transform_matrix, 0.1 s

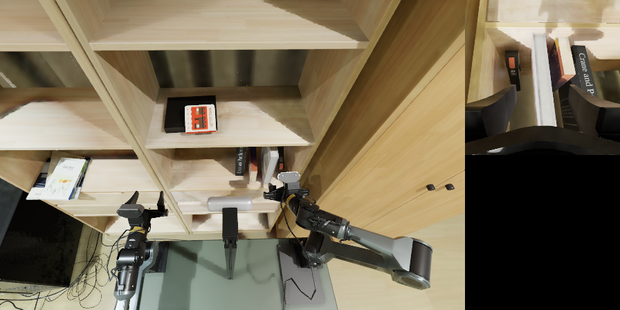R 208 -194 166, 74 14 -66, -11 99 9, 65. L 184 294 162, 99 -2 -14, 2 100 3, 86. Camera -155 0 917, 56 -2 -83, -3 -100 1
right matrix: -0.662 -0.105 0.742 0.208 0.001 0.990 0.141 -0.194 -0.749 0.094 -0.655 0.166; gripper: 0.065
left matrix: -0.135 0.020 0.991 0.184 0.028 0.999 -0.016 0.294 -0.990 0.026 -0.135 0.162; gripper: 0.086

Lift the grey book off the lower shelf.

right matrix: -0.621 0.005 0.784 0.224 0.011 1.000 0.003 -0.190 -0.784 0.010 -0.621 0.178; gripper: 0.064
